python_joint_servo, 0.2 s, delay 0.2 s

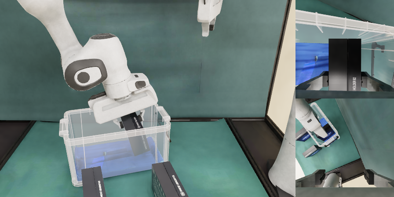R joints -14 -42 -14 -146 -10 105 33, 237 -234 411, 0 -1 -100, 92 -39 1, 78. L joints 16 10 -11 -150 1 173 -41, 148 10 139, 5 -24 -97, 24 -94 24, 53. Camera -594 -30 563, 91 -2 -42, -2 -100 0
right.servo_j([-0.239, -0.739, -0.248, -2.556, -0.182, 1.825, 0.573])
right.gripper.move(0.078)
left.servo_j([0.271, 0.172, -0.193, -2.612, 0.022, 3.028, -0.717])
left.gripper.move(0.053)

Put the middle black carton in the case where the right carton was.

left.servo_j([0.198, 0.266, -0.120, -2.570, 0.080, 3.088, -0.771])
left.gripper.move(0.051)
